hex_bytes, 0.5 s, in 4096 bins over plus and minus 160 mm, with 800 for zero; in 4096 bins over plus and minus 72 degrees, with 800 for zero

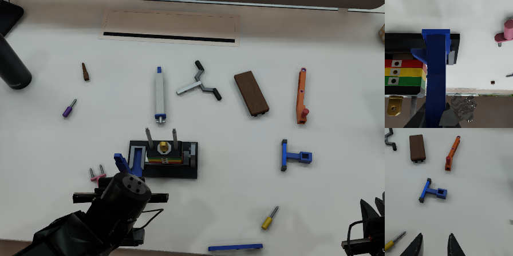R 295 555 120, -10 58 81, 99 0 12, 23. L -126 660 196, 2 74 67, -100 2 1, 16. Camera 765, 0 91 42, 100 0 0

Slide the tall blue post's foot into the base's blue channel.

800800800800800800C1883580E8878067FC80BFFF
